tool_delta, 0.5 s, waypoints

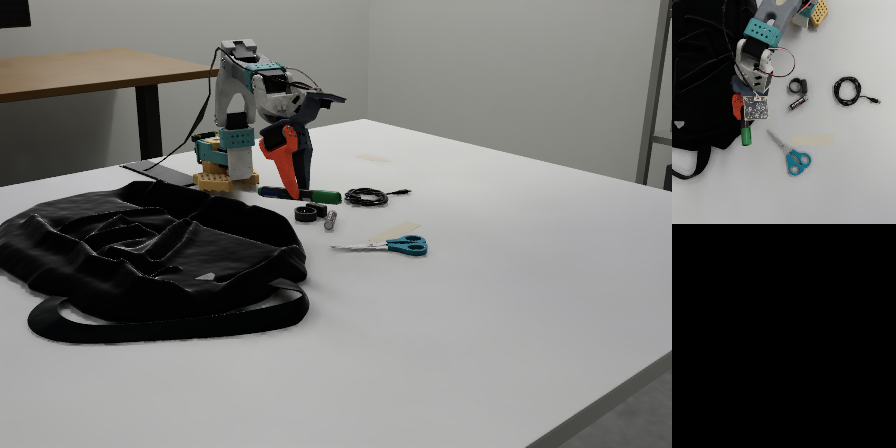R -51 301 966, 24 82 -52, 55 33 77, 14. Camera 393, 0 34 94, 100 0 0

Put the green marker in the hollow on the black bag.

R543427512515505513486
